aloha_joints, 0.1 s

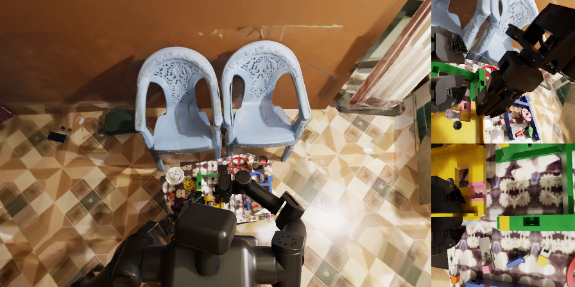R joints -37 -24 62 -87 -136 39 -88, 292 -45 102, -17 2 -99, 2 -100 -2, 5. L joints 33 44 -25 -131 -30 11 -7, 294 65 204, 68 -59 -43, -70 -34 -63, 18. Camera 35 -27 1405, 43 2 -90, 2 -100 -1
[0.573, 0.775, -0.443, -2.278, -0.515, 0.191, -0.115, 0.22, -0.638, -0.421, 1.091, -1.522, -2.376, 0.684, -1.534, 0.06]

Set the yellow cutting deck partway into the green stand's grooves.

[0.573, 0.775, -0.443, -2.278, -0.515, 0.191, -0.115, 0.21, -0.688, -0.379, 1.114, -1.428, -2.387, 0.730, -1.538, 0.00]
